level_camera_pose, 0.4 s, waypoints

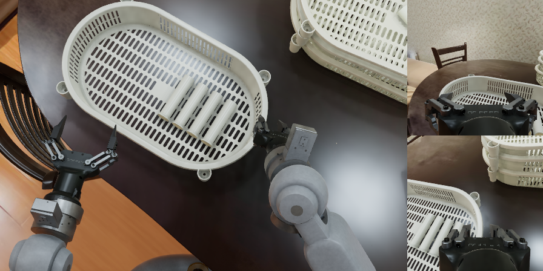R 140 1051 284, -3 77 64, 96 19 -19, 37. L -226 992 269, 19 26 95, 98 -1 -19, 102. Camera 1194, 0 97 23, 100 0 0
R535763321497577564596519481037 L444748317519526595598499481102

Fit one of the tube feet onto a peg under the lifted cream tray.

R514770326494596526589517458037
